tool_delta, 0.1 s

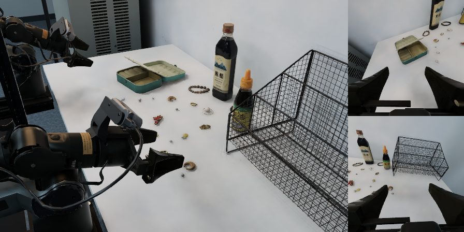R -21 356 459, 86 30 42, 47 -13 -87, 100. L -289 379 988, 76 51 40, 31 26 -92, 85. Camera 507, 0 53 85, 100 0 0

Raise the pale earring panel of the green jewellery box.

L524502518494489518485
